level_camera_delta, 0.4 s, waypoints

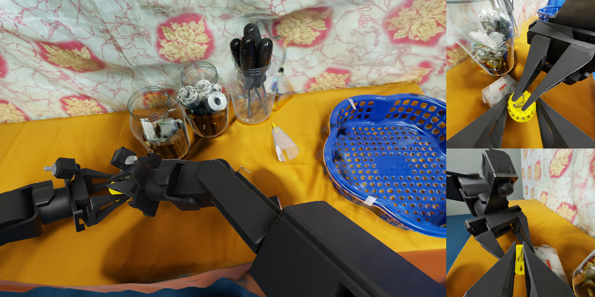R -253 400 199, -97 19 16, 16 0 99, 11. L -255 429 202, 75 47 46, 52 -1 -85, 45. Camera 488, -9 83 55, 99 10 0

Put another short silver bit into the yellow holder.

R510494498500500500499 L500497500501500500488
